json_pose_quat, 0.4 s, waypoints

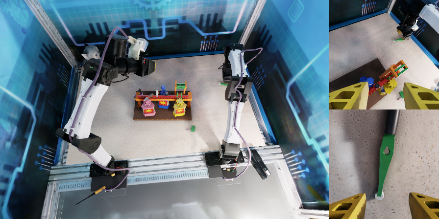R 471 -426 68, -6 -17 -98, -98 19 3, 42. L 322 36 422, 47 -69 -56, -63 -70 33, 33. Camera -185 9 982, 46 -2 -89, -9 -100 -2
{"right": {"position": [0.471, -0.426, 0.068], "rotation": [0.079, 0.636, -0.766, 0.049], "gripper": 0.042}, "left": {"position": [0.322, 0.036, 0.422], "rotation": [0.300, 0.848, -0.243, 0.364], "gripper": 0.033}}

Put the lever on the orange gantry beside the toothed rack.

{"right": {"position": [0.469, -0.454, 0.057], "rotation": [0.120, 0.579, -0.803, 0.080]}, "left": {"gripper": 0.034}}
